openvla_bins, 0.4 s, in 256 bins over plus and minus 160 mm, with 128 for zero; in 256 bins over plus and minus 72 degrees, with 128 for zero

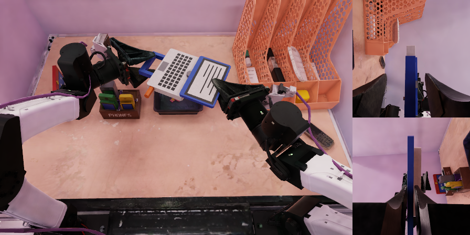R 108 -85 560, -38 -79 48, -4 53 85, 8. L -76 -153 618, 79 -48 37, 7 -54 -84, 60. Camera 701, 0 -48 -88

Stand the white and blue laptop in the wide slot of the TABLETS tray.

128 128 128 128 128 128 0 129 128 128 128 128 128 163
